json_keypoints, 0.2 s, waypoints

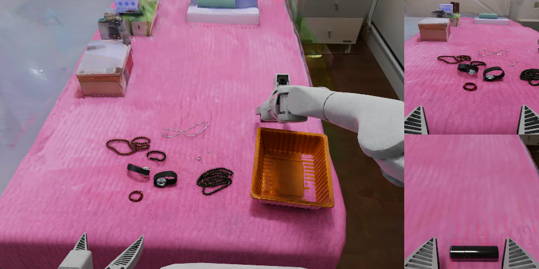R 852 -154 53, 73 0 -69, 1 -100 1, 85. L 336 248 104, 92 -3 -39, -2 -100 3, 119. Camera -57 21 805, 72 5 -69, 5 -100 -2
{"right": {"points": [764.7, -153.9, 135.3, 851.3, -101.2, 52.4, 852.5, -205.9, 53.2]}, "left": {"points": [225.5, 251.3, 150.3, 334.7, 178.3, 106.0, 337.3, 317.1, 101.4]}}

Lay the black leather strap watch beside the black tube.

{"right": {"points": [750.5, -140.2, 162.9, 835.9, -84.5, 80.1, 841.9, -191.1, 83.4]}}
